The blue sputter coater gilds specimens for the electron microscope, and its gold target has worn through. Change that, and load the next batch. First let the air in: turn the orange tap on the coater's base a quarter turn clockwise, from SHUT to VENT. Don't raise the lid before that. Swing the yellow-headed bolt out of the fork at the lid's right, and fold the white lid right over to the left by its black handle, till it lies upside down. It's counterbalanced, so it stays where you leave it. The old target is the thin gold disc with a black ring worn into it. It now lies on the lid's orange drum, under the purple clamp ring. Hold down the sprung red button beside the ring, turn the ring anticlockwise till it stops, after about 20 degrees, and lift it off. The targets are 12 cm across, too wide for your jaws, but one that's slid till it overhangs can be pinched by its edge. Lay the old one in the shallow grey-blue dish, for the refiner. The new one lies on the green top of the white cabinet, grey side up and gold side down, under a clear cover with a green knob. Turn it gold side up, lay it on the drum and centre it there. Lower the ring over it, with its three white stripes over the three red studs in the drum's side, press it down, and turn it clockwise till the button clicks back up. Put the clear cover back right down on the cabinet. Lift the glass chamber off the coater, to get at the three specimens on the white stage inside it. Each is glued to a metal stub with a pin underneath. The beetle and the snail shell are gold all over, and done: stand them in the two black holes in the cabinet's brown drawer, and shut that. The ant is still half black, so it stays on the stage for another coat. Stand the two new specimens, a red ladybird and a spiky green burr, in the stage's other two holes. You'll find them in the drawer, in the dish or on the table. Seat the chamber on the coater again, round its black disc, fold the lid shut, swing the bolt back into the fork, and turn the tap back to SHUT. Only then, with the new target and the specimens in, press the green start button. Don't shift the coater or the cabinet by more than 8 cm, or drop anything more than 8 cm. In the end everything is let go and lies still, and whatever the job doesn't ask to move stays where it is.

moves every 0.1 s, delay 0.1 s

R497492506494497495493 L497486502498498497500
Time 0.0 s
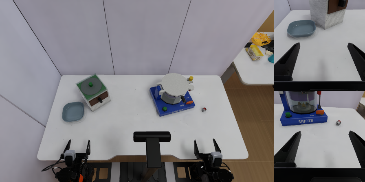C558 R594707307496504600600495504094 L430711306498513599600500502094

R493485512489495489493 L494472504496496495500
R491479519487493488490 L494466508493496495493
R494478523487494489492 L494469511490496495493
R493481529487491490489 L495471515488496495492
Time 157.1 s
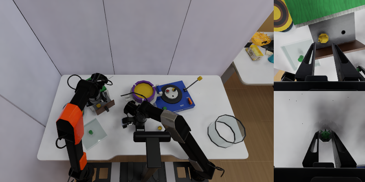C558 R507732331489599498492501600024 L449698354487596527592501539032

R501469494 L528484479516508500500
R505477482501500499490 L533495483514511498500
R509485474 L535502487513513497500
R518491481501504500490 L536506489513512497500
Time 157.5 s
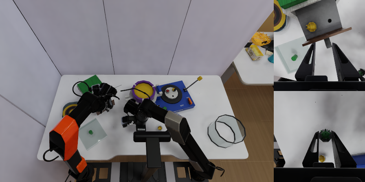C558 R508722326489599499493500600024 L459695349490588546595495530032

R524492496502510502490 L536508489512512497500
R528494512503515503490 L536508489512513497500
R529496521503516504490 L535508489512513498500
R529497524503517505490 L535509489512512498500
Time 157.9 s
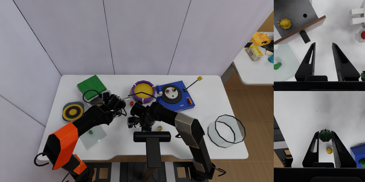C558 R516719326486599504507497600024 L473698346502579561598488513032

R529497524503517505490 L536509490512512497500
R528496523504516504490 L536510490512513498500
R528496523504517504490 L535511489511512498500
R527497523503516505490 L535512489511512498500
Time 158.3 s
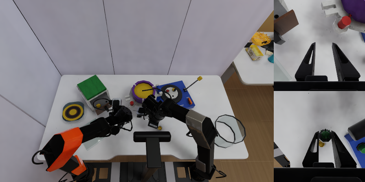C558 R526717336481597513531493595024 L487701344515567573598484495032

R528497524503516505490 L535512490511512498500
R528497524503517505490 L535514490511511499500
R527496523504517505490 L535515490511511499500
R527496523504516505490 L536517490511512499500
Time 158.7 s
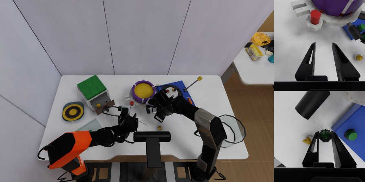C558 R536715346478595523553491584024 L501703341530552580595482476032

R527496523503516505490 L535519490511511499500
R527497525503517505490 L534520490506512503500
R525497525503517505490 L534522489501513507500
R524497526506516506490 L534520490499512507500
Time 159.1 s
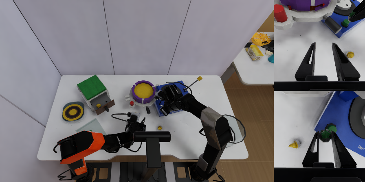C558 R546714356478592533572492569024 L514709338543542580590487459032

R524497527508514507490 L535517491499512506500
R524497527509514508490 L535518490499513507500
R523497527509515508490 L534519490499512508500
R521498528510514507490 L534520490498512508500
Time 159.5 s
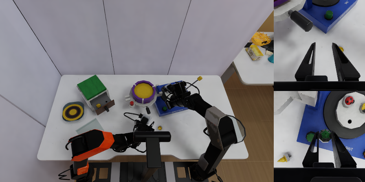C558 R554712368477584548586494551024 L527713335553546571582493444032

R520498527509513507490 L534519490498512507500
R513500516505508504490 L521514494499508505500
R512501514505507504490 L513517496500505503500
R512500516505508505490 L510519497500504503500
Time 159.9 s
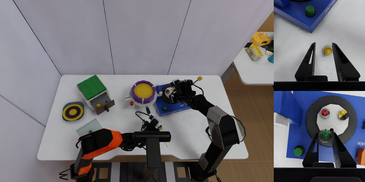C558 R560710377478576561593497537024 L538718332558551563574497433032

R513500516505508504490 L510520497499503503500
R509501511503506502490 L507517497499502503500
R505508504 L504510498
R502512500 L503504498
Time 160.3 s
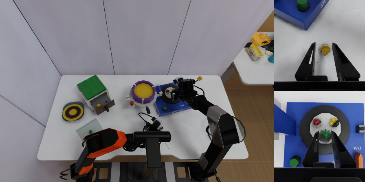C558 R563709383480571567596500529024 L540724332559554561572499431032

R502513499 L502501499
R502512499
R502510499
R502510499
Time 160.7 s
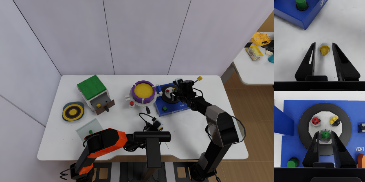C558 R563713383480571568596500528024 L540724331559554560572499430032

R501510499
R501508500
R501505499
R501502499
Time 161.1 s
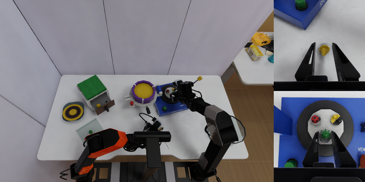C558 R563715383480571567596500528024 L541725331559554560572500430032

R501502499
R501502500
R501502500
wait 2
R502503500
R503505500
R502506500
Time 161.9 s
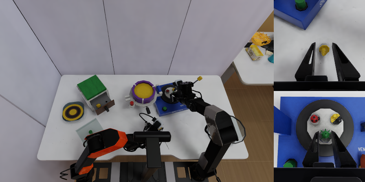C558 R564716383481571567596500528024 L541725331559554560572500430032

R501506500
R501506499
R501507499
R500508499
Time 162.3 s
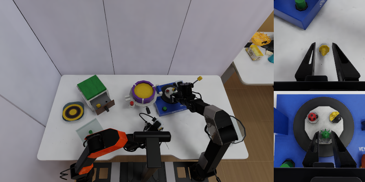C558 R565718383481571568596500527024 L541725331559554560572500430032

R500510499
R500511498
R501511498
R501507498
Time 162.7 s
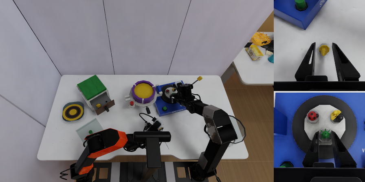C558 R564720383480570568596500528024 L541725331559554560572500430032

R501505498
R501505498
R501505498
R501505498
R501505498
R501505498
R501505498
R501505498
R501504498 L502509500500501499500
R501504499 L504519501
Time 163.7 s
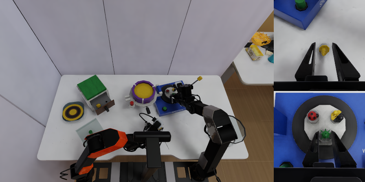C558 R564720383480570569596500528024 L541724331560553560572499430032

R501504499499500500514 L501523501
R501504498499500500509 L499521500
R500503499499500500506 L499515500
R498502499 L499512500
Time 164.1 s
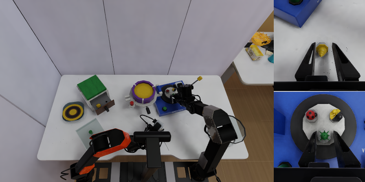C558 R565721383480570569596500527032 L543730331561552560571499429032

R499488499 L498509500
R500474500 L498506500
R507466496505501501500 L499503500500501500468
R513462495512502503500 L499502500500501500468
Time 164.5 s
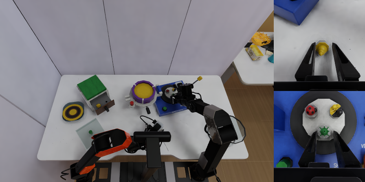C558 R566720381482574565596500527032 L543732331561552560570499429028

R521466489516504504500 L498502500500500501478
R525476484516505504500 L498502500500500501478
R526481481516505504500 L499501500500500500478
R527481480516505503500
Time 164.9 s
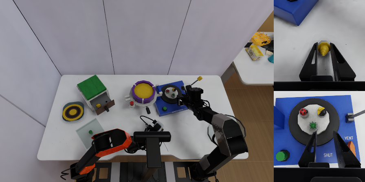C558 R574711376482561577598500522032 L543732331562552559570498429024

R528483480511505502500
R528485480506506501500
R528484481504507501500
R528485481504506501500
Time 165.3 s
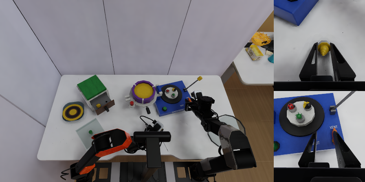C558 R585709368488554583599500515032 L543732331562552559570498429024

R528487481503507500500
R529488480503507500500
R528487481503506500500
R530487481503507500500
